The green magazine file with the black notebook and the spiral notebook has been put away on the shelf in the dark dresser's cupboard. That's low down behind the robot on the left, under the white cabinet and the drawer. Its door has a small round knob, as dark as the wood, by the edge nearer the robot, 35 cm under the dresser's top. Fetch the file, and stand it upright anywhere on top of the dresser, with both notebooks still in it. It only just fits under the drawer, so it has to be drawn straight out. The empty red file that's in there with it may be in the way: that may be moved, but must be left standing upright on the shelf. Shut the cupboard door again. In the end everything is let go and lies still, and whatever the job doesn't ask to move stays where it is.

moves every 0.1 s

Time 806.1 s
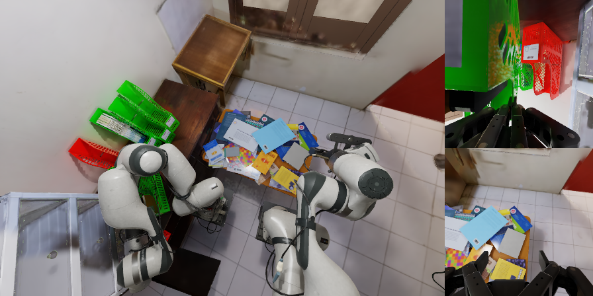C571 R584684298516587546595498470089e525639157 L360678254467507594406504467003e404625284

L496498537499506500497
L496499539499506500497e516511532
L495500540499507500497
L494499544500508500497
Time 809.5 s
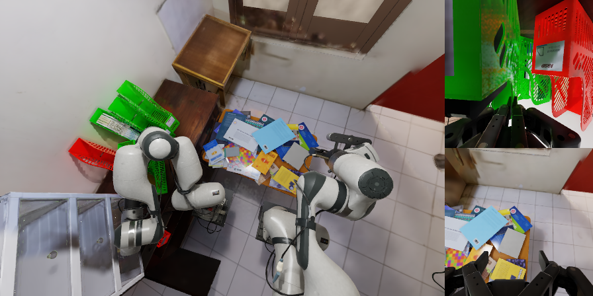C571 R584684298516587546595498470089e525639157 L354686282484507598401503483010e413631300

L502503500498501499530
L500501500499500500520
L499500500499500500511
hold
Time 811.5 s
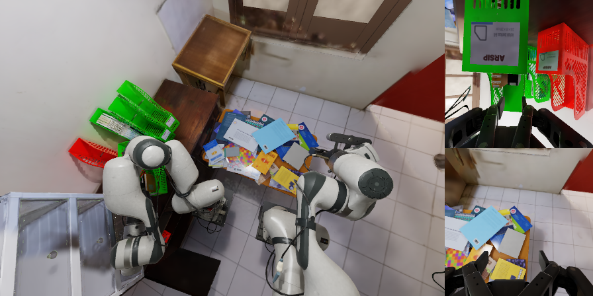C571 R584684298516587546595498470089e525639157 L362685267483512598402503483035e406628291

L523482468505501503500
L525484467505501503500
L528486461504501502500
L522488468504501502500
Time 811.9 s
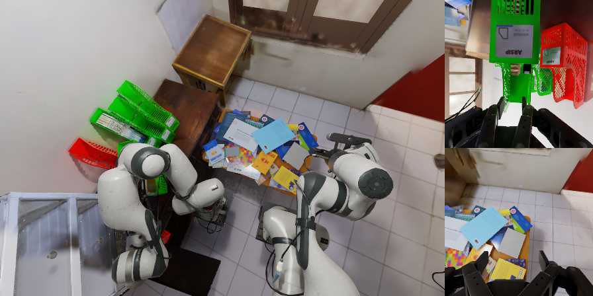C571 R584684298516587546595498470089e525639157 L370681257483509598402503482035e408622280

L522489465504501502500
L523490463504501503500
L526490458503501503500
L521491465503501503500
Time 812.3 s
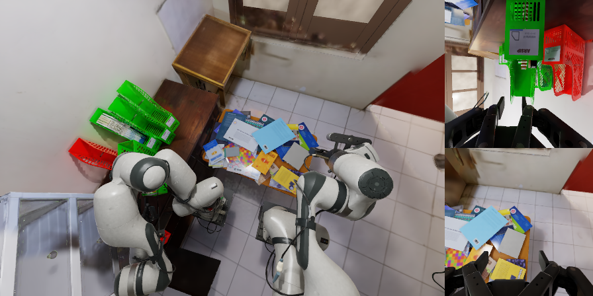C571 R584684298516587546595498470089e525639157 L375679249482507598402502482035e409618271

L520491462504501503500e527481449
L521492460504501502500
L522493457504501502500
L519494462504501502500
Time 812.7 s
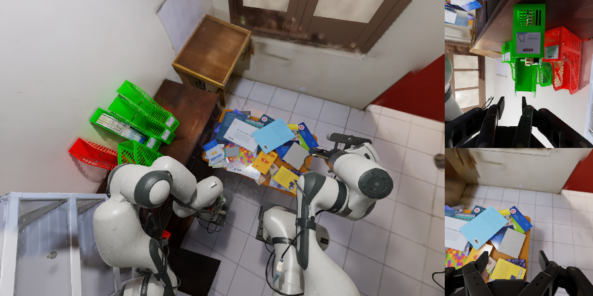C571 R584684298516587546595498470089e525639157 L381676238481505598402501481035e415614259

L516495464504501502500
L514496468504501501500
L512497472503501500500
L510497475503501499500
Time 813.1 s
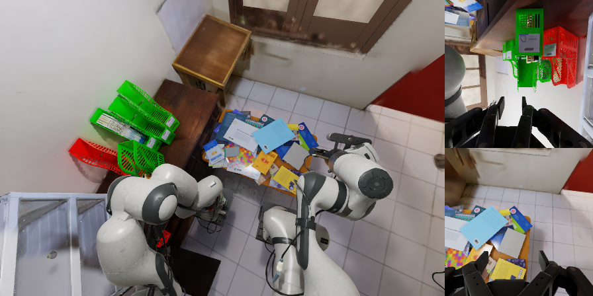C571 R584684298516587546595498470089e525639157 L385675230481503598402498481035e420612249

L508498478503501499500
L507498481503501498500
L506499484503501498500
L506499485502501498500
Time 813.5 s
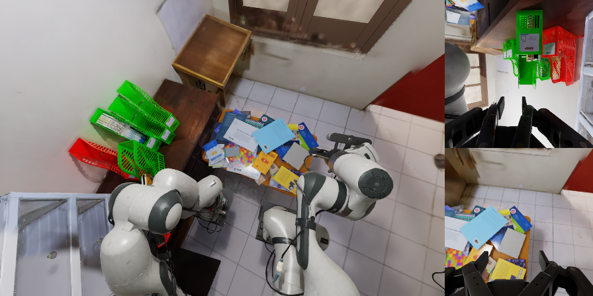C571 R584684298516587546595498470089e525639157 L386674226481501598402498481035e424611244

L506500486502501498500
L506500486
L505500488
L504501491
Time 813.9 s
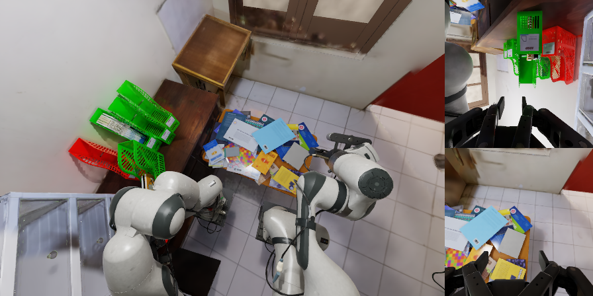C571 R584684298516587546595498470089e525639157 L387674223481501598402498481035e426611241

L503501493
L503501495
L503501496
L503502496
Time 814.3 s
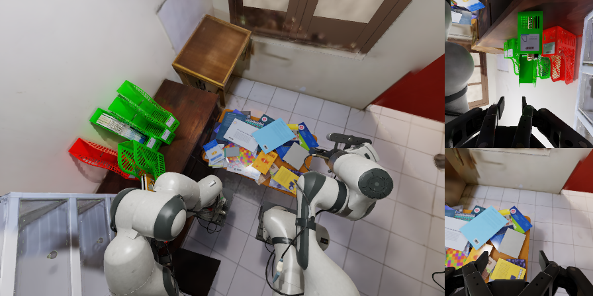C571 R584684298516587546595498470089e525639157 L388674222481500598402499481035e427611240

L502501496
L501501497
hold
hold
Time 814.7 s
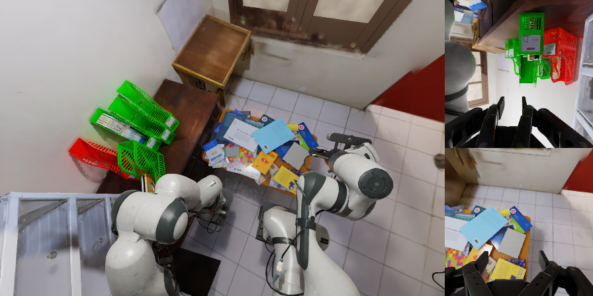C571 R584684298516587546595498470089e525639157 L388674222482500598402500482035e428611238

hold
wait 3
L500502498499501500500e501500499
L502508490495502500500e506501492
L504517476491503499500e514502481
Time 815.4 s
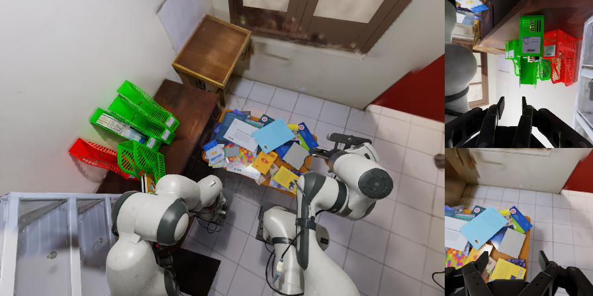C571 R584684298516587546595498470089e525639157 L388676220482503598402500482035e429611237

L506528459486505500500e523505467
L506539438481506500500e531510450
L505552418478506500500e536518434
L502565397475504501500e538528421
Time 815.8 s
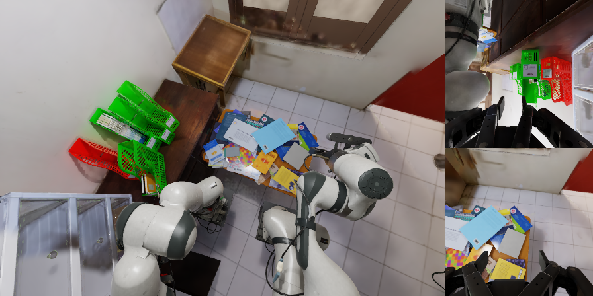C571 R584684298516587546595498470089e525639157 L391689203487527596401499487035e435614227

L497577380473502501500e537539410
L495556409483501501500e527534428
L491566402483500501500e521544425
L488582390479499499500e514554423
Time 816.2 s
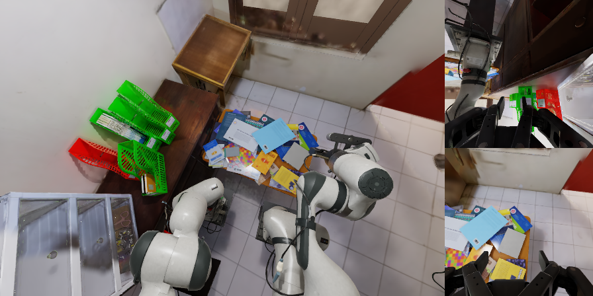C571 R584684298516587546595498470089e525639157 L391708177487547587401496487035e443621209

L489564412483499499500e507544442
L487575402481498498500e503555439
L488589392478497497500e497564439
L491568415483498498500e495551454
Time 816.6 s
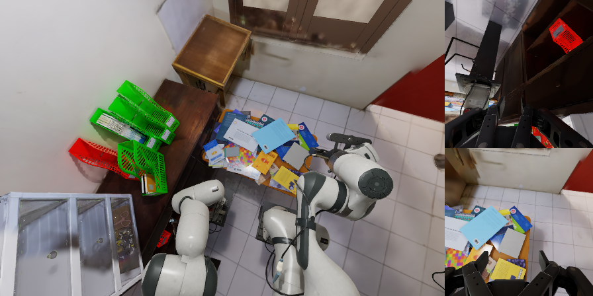C571 R584684298516587546595498470089e525639157 L389737144488569571401496486035e444637191

L490578410482497497500e490560454
L491586408480497496500e486566456
L493596401477497494500e481572459
L493594408478498494500e479574464
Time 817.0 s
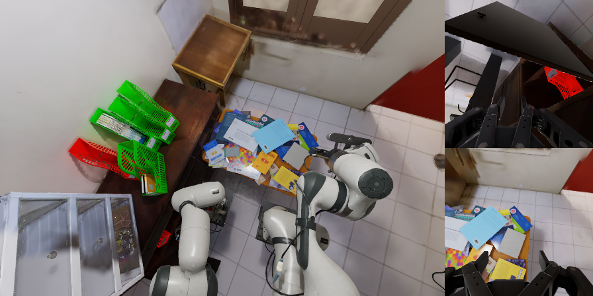C571 R584684298516587546595498470089e525639157 L388766119490583554401498485035e441655178

L494583422481498495500e478568472
L495564438485499496500e481556480
L497538454489499498500e486538489
L498512468493500499500e491520495
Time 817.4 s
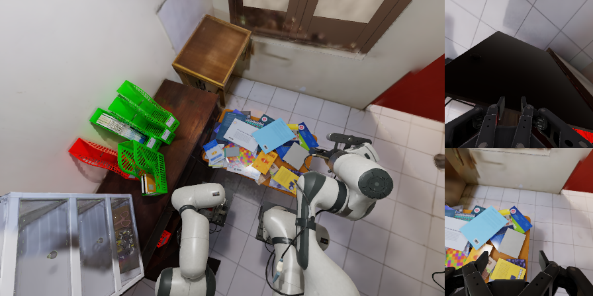C571 R584684298516587546595498470089e525639157 L387788105493590543401500484035e437671172

L499495477495500500500
L500486483496500500500
L500484486497500500500
L499485489
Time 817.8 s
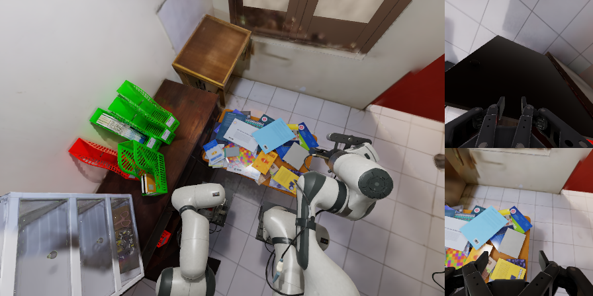C571 R584684298516587546595498470089e525639157 L387790101493591541401500483035e436674171

L499486491
L499488494
L500491498
L501493501
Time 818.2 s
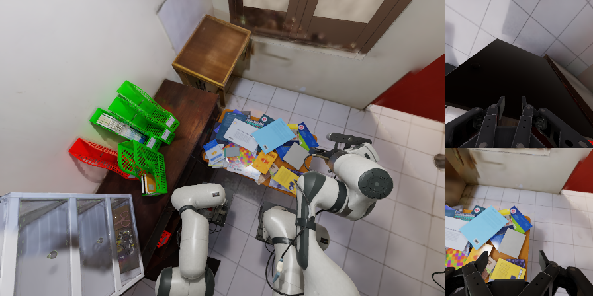C571 R584684298516587546595498470089e525639157 L386788098493592538401499483035e435674171

L502495503
L502496504
L502498504
L502499504
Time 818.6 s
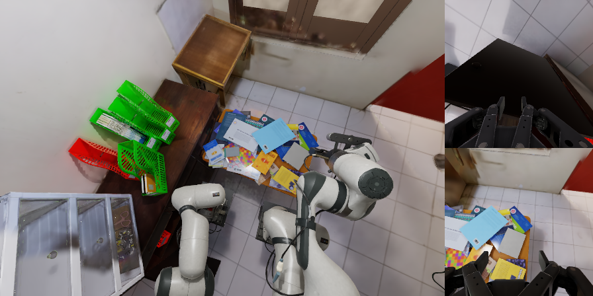C571 R584684298516587546595498470089e525639157 L386787099493592539401500483035e435673171

L501500503
L501500503
L501500502
hold
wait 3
